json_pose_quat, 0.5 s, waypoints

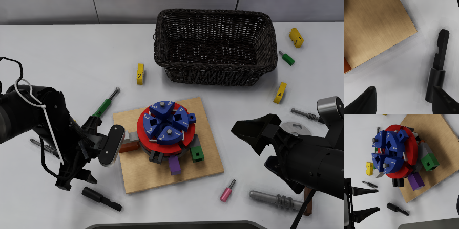R 201 -131 227, 56 53 -64, -25 -63 -73, 99. L 222 152 79, -8 -23 -97, -95 30 0, 45. Camera -9 9 698, 50 -1 -87, -1 -100 1
{"right": {"position": [0.201, -0.131, 0.227], "rotation": [0.360, -0.875, 0.234, -0.223], "gripper": 0.099}, "left": {"position": [0.222, 0.152, 0.079], "rotation": [0.100, 0.588, -0.799, 0.071], "gripper": 0.045}}

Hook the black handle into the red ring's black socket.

{"right": {"position": [0.196, -0.128, 0.232], "rotation": [0.372, -0.872, 0.195, -0.250], "gripper": 0.100}, "left": {"position": [0.197, 0.171, 0.070], "rotation": [0.112, 0.539, -0.832, 0.070], "gripper": 0.046}}
